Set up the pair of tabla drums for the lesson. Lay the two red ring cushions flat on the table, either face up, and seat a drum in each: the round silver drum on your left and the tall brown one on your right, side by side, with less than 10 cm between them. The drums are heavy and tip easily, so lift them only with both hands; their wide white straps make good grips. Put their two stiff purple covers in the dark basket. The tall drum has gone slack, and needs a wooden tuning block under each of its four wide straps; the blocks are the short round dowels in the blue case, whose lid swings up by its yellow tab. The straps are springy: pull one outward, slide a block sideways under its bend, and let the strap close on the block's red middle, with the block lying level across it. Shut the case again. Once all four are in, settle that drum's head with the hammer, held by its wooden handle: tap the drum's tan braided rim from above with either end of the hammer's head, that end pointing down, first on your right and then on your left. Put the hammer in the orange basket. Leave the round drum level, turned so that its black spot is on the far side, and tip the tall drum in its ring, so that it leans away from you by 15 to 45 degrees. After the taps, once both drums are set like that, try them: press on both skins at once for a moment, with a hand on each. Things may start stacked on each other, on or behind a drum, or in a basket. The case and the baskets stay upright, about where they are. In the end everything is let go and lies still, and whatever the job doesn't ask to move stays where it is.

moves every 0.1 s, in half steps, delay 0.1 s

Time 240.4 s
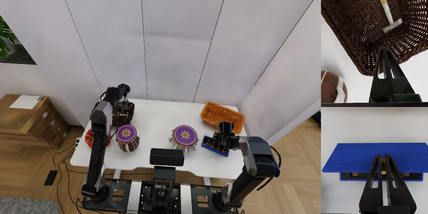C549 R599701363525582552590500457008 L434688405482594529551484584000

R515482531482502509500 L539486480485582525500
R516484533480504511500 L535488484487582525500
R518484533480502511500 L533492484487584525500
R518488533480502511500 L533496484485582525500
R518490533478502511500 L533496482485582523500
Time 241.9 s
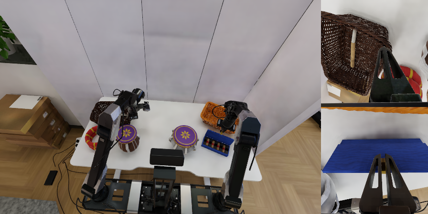C549 R604702374500600501590500457008 L457687395490595530514531406000

R504494508 L541504478489584519500
R504496506 L543506476489584517500
R504496504 L552512464489584515500
R502496502 L562516455487586515500
L575522439484580509500
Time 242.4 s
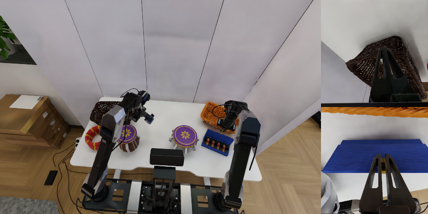C549 R605702375501600502590500457008 L468689389497596526439519423000

L585524430482574505500
L582534410474538497500
L579538398468502493500
L559544389462472496500
L545550382458452502500
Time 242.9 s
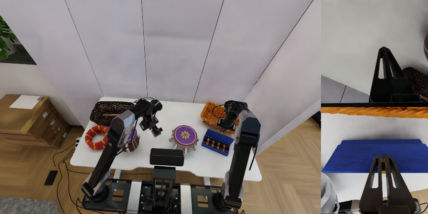C549 R605701375501600502590500457008 L487695370507600507418510443000

L517552381456440510500
L503552384455434516500
L481562395459436522500
L468566407463442524500
L463568440475464517500
